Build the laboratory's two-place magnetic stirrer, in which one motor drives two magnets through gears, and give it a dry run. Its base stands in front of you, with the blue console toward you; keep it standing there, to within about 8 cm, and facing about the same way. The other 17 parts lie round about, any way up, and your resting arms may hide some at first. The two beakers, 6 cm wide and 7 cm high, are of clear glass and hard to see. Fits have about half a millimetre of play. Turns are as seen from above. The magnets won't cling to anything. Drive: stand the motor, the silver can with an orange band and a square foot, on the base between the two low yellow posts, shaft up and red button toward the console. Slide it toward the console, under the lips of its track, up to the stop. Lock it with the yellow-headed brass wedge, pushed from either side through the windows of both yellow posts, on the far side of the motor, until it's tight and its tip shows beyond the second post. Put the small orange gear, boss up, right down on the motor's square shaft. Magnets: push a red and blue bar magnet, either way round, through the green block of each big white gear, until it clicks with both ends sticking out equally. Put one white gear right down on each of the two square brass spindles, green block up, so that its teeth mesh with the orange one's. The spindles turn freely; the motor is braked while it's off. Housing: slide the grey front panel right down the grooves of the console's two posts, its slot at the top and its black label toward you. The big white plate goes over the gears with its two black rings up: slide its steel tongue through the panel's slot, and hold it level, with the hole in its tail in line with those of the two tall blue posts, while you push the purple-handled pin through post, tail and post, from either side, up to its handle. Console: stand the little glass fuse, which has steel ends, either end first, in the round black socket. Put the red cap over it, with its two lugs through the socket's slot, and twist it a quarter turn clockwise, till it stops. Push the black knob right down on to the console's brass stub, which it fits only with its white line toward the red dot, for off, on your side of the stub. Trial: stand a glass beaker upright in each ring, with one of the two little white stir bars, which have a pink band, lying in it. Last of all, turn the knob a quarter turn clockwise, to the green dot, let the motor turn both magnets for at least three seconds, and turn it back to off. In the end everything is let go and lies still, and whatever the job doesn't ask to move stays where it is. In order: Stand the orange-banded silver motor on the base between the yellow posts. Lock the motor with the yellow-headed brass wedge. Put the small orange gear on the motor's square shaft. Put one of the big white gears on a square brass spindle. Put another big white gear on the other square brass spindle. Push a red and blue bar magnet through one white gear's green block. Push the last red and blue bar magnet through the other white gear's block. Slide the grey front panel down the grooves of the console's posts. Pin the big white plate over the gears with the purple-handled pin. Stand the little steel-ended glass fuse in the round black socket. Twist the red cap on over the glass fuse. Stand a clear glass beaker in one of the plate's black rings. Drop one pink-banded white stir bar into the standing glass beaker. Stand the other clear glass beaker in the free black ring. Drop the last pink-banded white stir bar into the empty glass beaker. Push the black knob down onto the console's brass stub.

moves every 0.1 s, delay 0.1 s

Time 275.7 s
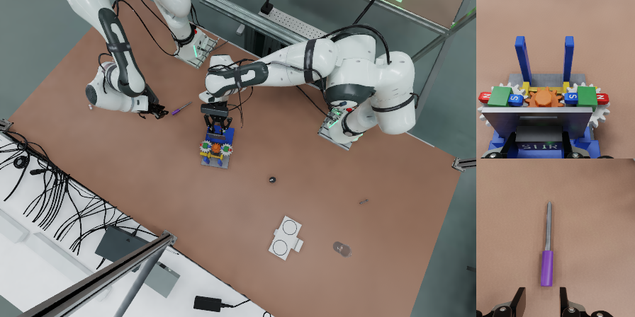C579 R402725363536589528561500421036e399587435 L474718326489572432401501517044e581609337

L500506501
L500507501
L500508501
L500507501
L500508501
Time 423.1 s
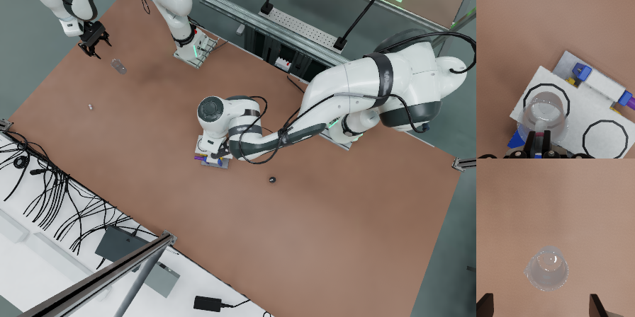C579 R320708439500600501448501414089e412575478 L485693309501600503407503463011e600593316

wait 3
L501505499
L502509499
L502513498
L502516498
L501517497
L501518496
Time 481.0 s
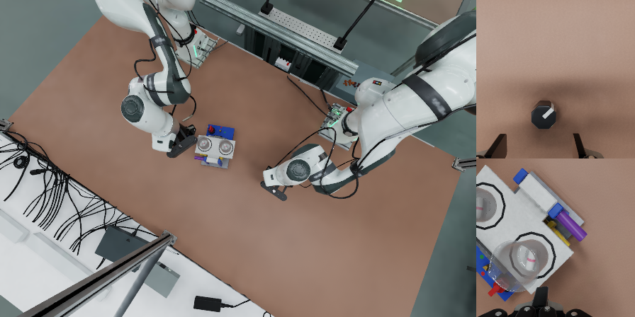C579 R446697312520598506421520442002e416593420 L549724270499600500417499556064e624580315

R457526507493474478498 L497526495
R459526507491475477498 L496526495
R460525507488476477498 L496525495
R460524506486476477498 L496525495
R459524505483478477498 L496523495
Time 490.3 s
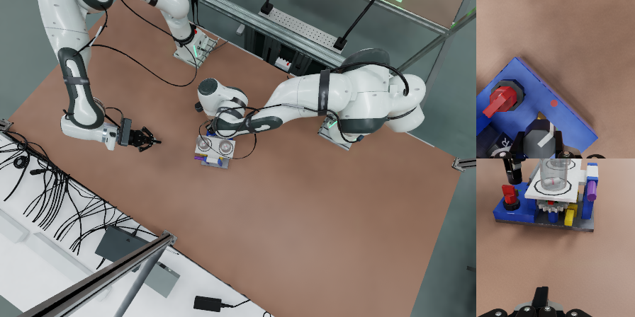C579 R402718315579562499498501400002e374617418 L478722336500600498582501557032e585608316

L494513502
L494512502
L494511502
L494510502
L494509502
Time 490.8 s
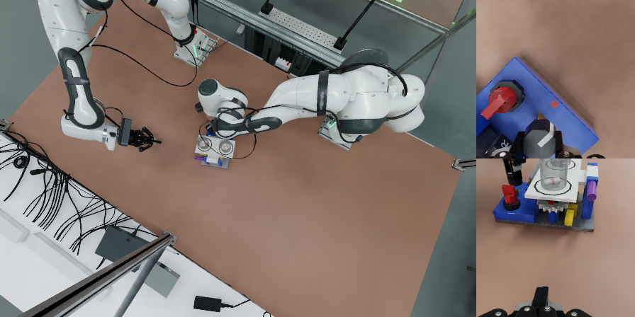C579 R402718315579561499498501400002e374617418 L477723336500600498582501557032e585608316

L495508502
L496506501
L496503500
L496499500
L497498500
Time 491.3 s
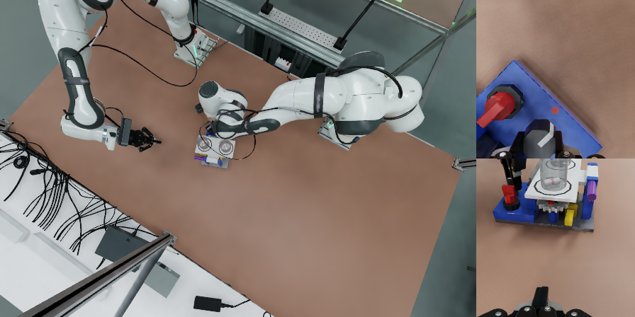C579 R402718315579561499498501400002e374617418 L477726336500600499582501558032e584610316

L498498500
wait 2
L502500499
L502500499
L502500499
hold
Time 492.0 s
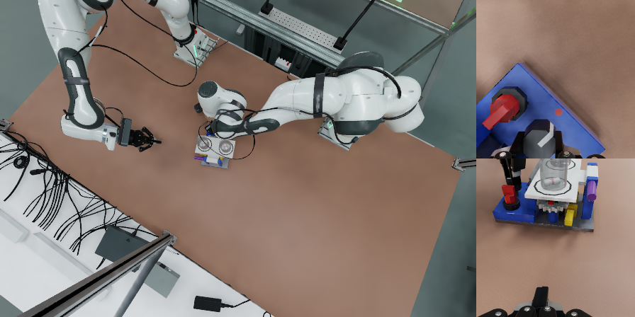C579 R402718315579561499498501400002e374617418 L476725336499600499582501558032e584610316

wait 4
L501501500
L501503501
L501504501
L501504501
L501505501
L500504501
L500503500
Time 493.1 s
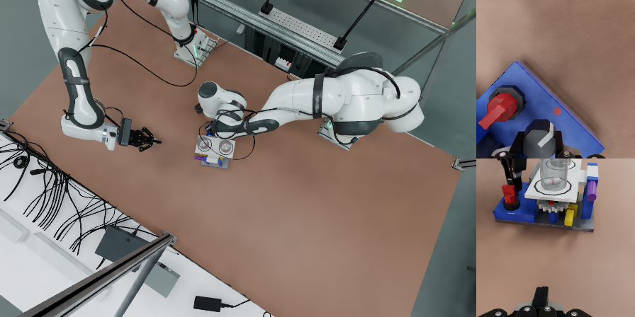C579 R402718315579561499498501400002e374617418 L476726336500600499582501558032e584610316

L499502500
L499502500
hold
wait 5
L500501501
L500502501
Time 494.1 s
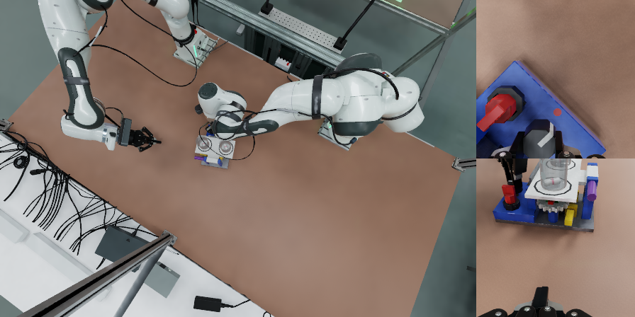C579 R402718315579561499498501400002e374617418 L476727336500600499582501558032e583611316

L500503501
L500504501
L501504500
L500504500
L500504500
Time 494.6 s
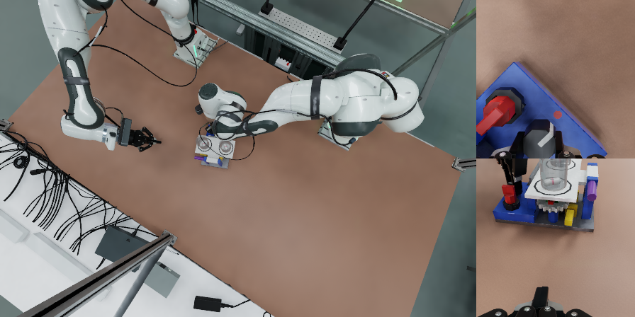C579 R402718315579561499498501400002e374617418 L476728336500600499582501558032e583611316

L500504500
L500504500
L500504500
L500504500
L500504500
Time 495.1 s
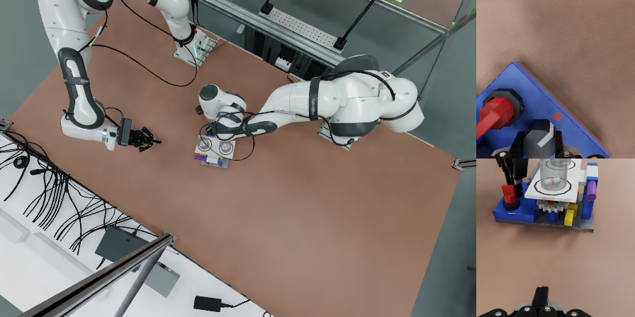C579 R402718315579561499498501400002e374617418 L476730336499600499582501558032e582612316

L500504500
L500505500
L500505500
L500505500
L500505500
L500505500
L500505500
L500505500
L500505500
L500505500
L500503500
L500501500
L500501500500515500490
L501501500500529500490
L501501501501541499490
L501501500501547499490
L501501500502549499490
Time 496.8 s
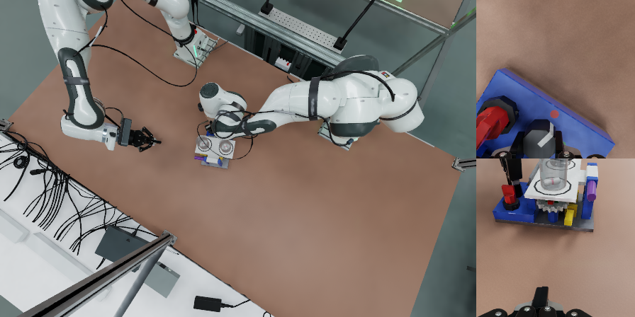C579 R402718315579561499498501400002e374618418 L476730336499600497594502534032e582612315

L501501500503550499490
L501501500503550499490
L501501500502550499490
L501501500502550499490e502507486
L501501500502550499490
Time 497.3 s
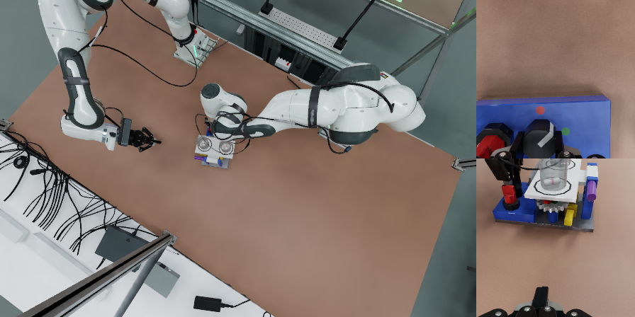C579 R402718315579561499498501400002e374618418 L476730336499600498596500473032e583614311

L501501500502551499490
L501501500502551499490
L501501500502539499490
L501501500502527500490
L501501500502519500490
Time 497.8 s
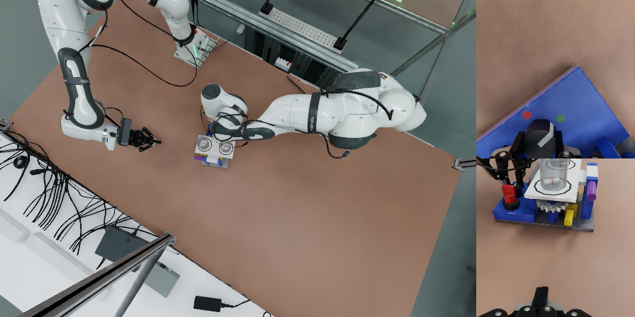C579 R402718315579561499498501400002e374618418 L476730337500600498566499425032e583616308

L501501500502516500490
L501501500502515500490
L501501500503514499490
L501501500503514499490
L501501500503514499490
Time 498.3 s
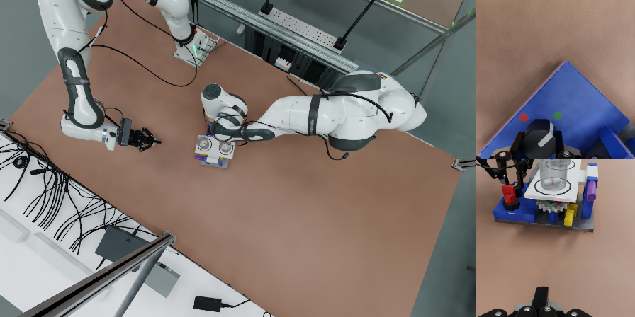C579 R402718315579561499498501400002e374618418 L476730337499600498554498416032e583616307

L500500500500500500490
L500500500500500500490
hold
L501499500
hold
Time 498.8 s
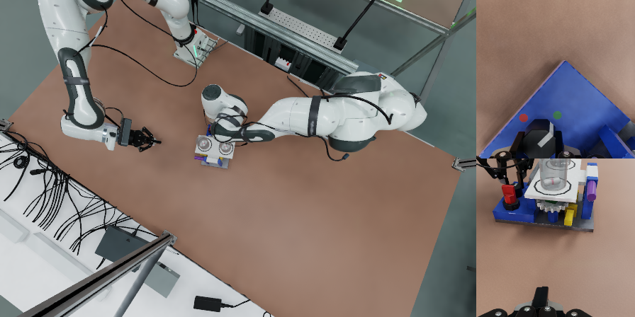C579 R402718315579561499498501400002e374618418 L476730337499600498553499415032e583617306

hold
hold
hold
hold
hold
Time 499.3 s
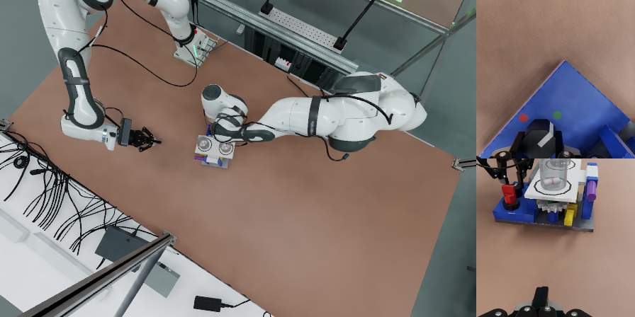C579 R402718315579561499498501400002e374618418 L476730337499600498553499415032e583617306

hold
hold
hold
hold
hold
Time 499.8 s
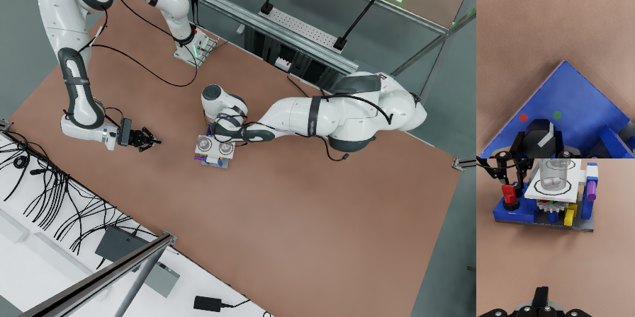C579 R402718315579561499498501400002e374618418 L476730337499600498553499415032e583617306

hold
hold
hold
hold
hold
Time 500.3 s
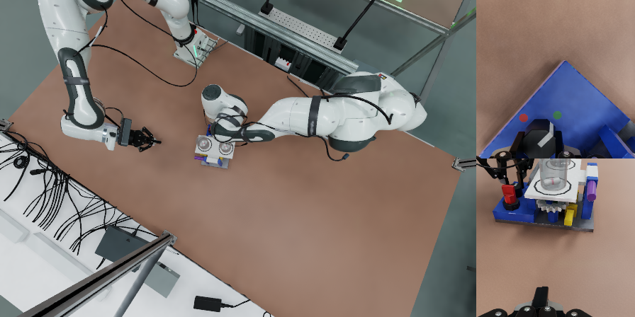C579 R402718315579561499498501400002e374618418 L476730337499600498553499415032e583617306

hold
hold
hold
hold
hold
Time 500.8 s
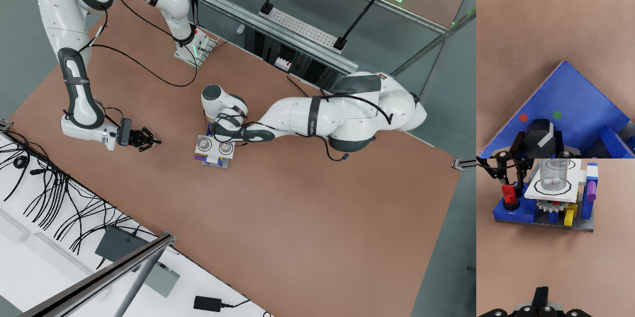C579 R402718315579561499498501400002e374618418 L476730337499600498553499415032e583617306

hold
hold
hold
hold
hold
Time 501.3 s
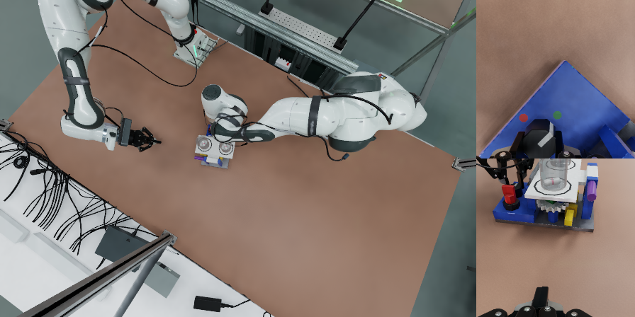C579 R402718315579561499498501400002e374618418 L476730337499600498553499415032e583617306

hold
hold
hold
hold
hold
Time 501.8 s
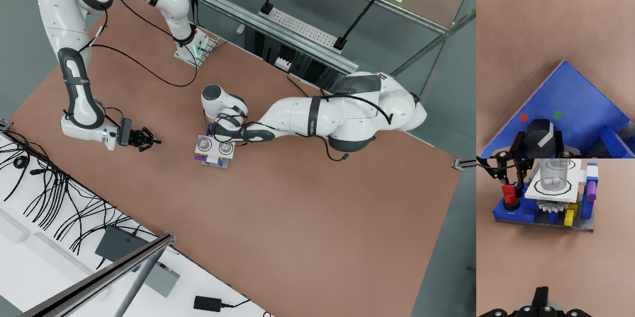C579 R402718315579561499498501400002e374618418 L476730337499600498553499415032e583617306

hold
hold
hold
hold
hold
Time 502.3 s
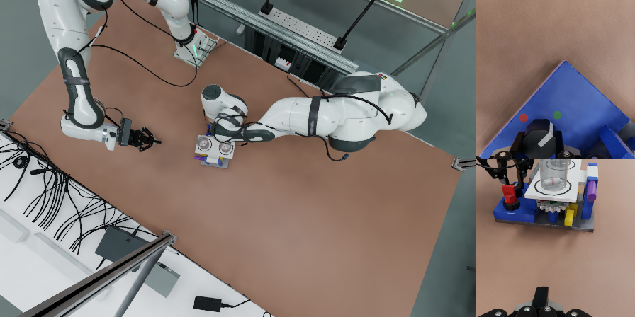C579 R402718315579561499498501400002e374618418 L476730337499600498553499415032e583617306

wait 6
L501501500
L501502500502501500490
L501502500502488500490
L501502500502475500490
L501502500502465500490
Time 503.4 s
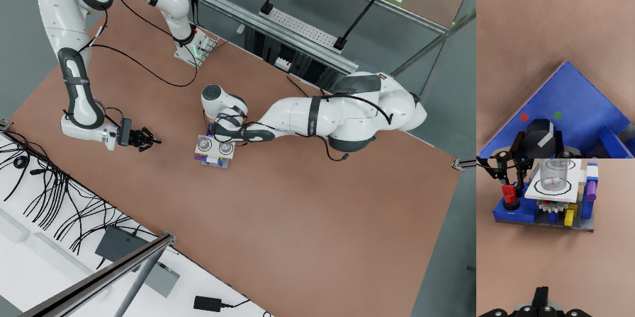C579 R402718315579561499498501400002e374618418 L476730337499600498558499418032e583617306

L501502500502461500490
L501502500502459500490
L501502500502459500490
L501502500502458500490
L501502500502458500490
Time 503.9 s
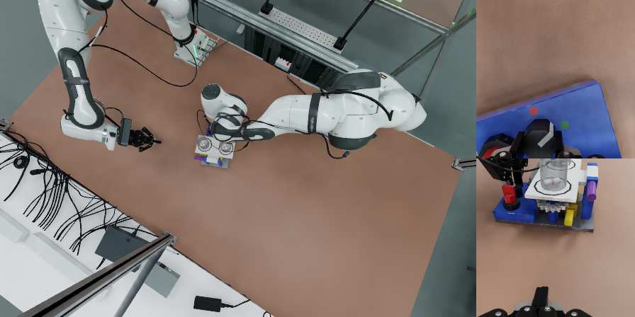C579 R402718315579561499498501400002e374618418 L476730336499600498590500457032e583616308

L501502500502457500490
L501502500502457500490
L501502500503457500490
L501502500503458501490
L501502500503458501490
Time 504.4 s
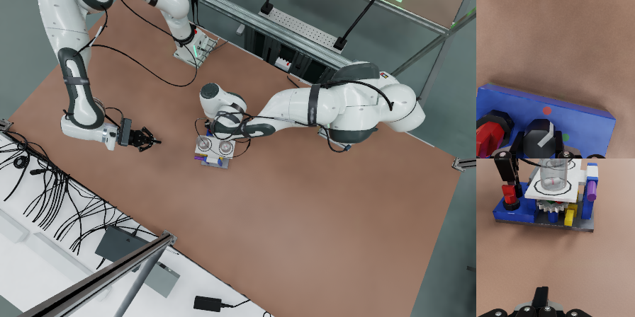C579 R402718315579561499498501400002e374618418 L476730336500600498599501512032e582614312

L501502500502457501490
L501502500502467500490
L501502500502477500490
L501502500503484500490
L501502500503487500490
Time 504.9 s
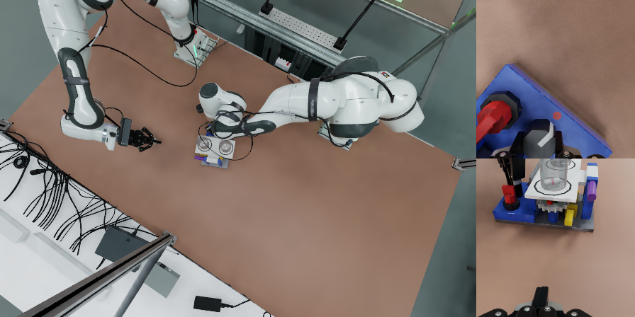C579 R402718315579561499498501400002e374618418 L476730336500600497585502552032e582613315

L501502500503488500490
L501502500503488500490
L501502500502488500490
L501502500502488500490
L500500500500500500490
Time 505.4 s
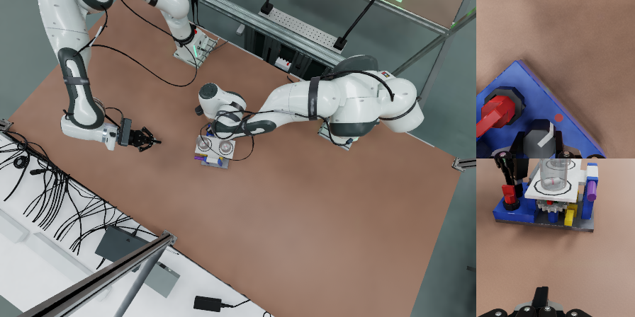C579 R402718315579561499498501400002e374618418 L476730336500600498578502563032e582613316

L500500500500500500490
L500499500
L501498500
L501497500
L502497500
